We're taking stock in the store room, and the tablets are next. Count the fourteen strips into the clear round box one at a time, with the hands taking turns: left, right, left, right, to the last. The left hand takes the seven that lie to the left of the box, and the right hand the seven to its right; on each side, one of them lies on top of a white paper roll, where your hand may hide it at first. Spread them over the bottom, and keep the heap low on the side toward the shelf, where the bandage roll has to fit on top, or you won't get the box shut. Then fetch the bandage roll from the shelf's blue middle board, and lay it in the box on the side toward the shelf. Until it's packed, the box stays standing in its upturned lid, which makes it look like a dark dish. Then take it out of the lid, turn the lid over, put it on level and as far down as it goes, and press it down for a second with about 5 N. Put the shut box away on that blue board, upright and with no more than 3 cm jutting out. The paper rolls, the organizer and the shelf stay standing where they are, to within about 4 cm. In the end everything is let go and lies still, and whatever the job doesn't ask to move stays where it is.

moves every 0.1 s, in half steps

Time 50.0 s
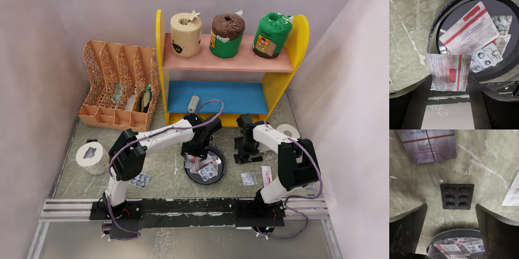C558 R570734357517598503513501401080 L513715345501599515599501485057

R508512483 L532502494
R507506491 L530502495
R504500498 L532502494
R502500498 L532504494
L532504494
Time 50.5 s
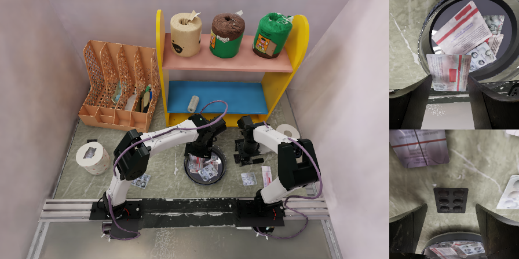C558 R571735355518598502514499401080 L516715344501599515599501486057

L528504495
L522504496
L516504498
L514504498
L514504500
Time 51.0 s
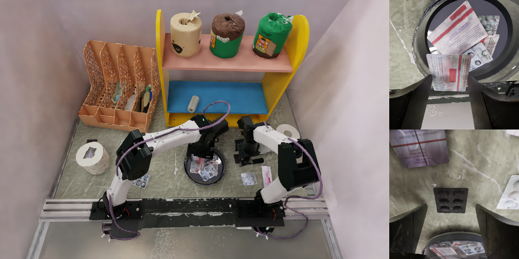C558 R571735355518598502514500401080 L518715344501599515599501487057

L512504499
L508502499
hold
hold
hold
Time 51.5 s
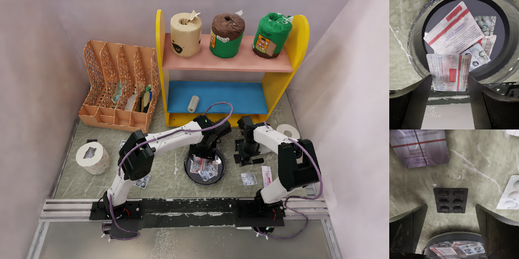C558 R571735355517598502514500401080 L520715344500599517599502486057

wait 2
L500528500
L500554500
L500580498498498500490
L500596498
L504582502
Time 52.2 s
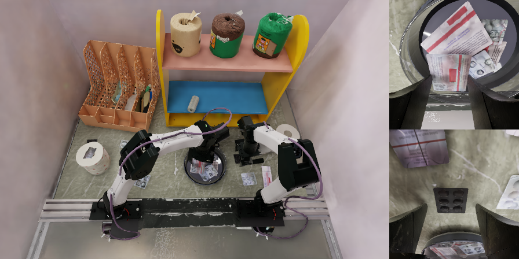C558 R571735355517598502514500401080 L519723343498599516599504486057

L508562503
R500500500498500500476 L509536505503500494517
R500500500500500500476 L506524503501500494517
R498500502500500500464 L502516500502500496514
R498500502500500500480 L498510498
